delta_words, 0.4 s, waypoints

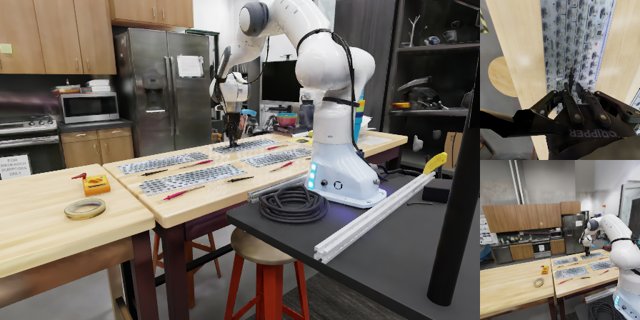R -36 338 1388, -1 100 -1, 59 0 -81, 26. Camera 358, 0 29 96, 100 1 0

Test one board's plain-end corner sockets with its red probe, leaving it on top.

R right 4 up 34 near 1 cw 3 open 1
